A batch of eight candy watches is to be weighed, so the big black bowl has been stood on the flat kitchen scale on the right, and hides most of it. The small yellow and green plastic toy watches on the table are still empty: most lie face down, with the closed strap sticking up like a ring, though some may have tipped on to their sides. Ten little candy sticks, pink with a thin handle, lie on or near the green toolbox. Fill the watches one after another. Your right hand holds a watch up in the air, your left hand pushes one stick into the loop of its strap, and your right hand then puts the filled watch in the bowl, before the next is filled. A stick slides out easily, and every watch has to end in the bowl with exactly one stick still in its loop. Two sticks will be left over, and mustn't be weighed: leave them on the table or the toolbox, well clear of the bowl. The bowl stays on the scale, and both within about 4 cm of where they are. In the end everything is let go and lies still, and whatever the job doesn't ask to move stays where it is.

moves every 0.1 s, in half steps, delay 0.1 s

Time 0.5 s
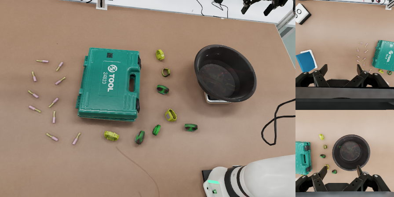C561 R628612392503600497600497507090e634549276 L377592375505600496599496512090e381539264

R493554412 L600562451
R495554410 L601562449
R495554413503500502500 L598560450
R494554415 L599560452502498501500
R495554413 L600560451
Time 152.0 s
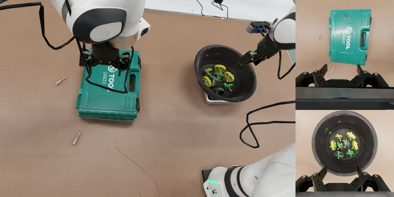C561 R647656370500600501594500533090e651549259 L500649341500600499600500502090e414552278

hold
hold
hold
hold
hold
hold
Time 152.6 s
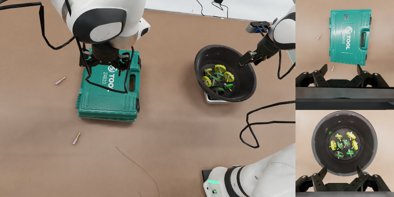C561 R647656370500600501594500533090e651549259 L500649341500600499600500502090e414552278

hold
hold
hold
hold
hold
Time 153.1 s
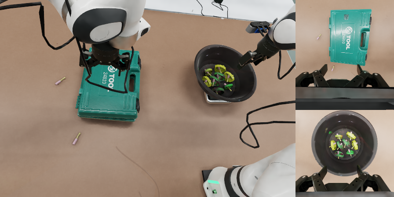C561 R647656370500600501594499533090e651549259 L500649341500600499600500502090e414552278

hold
hold
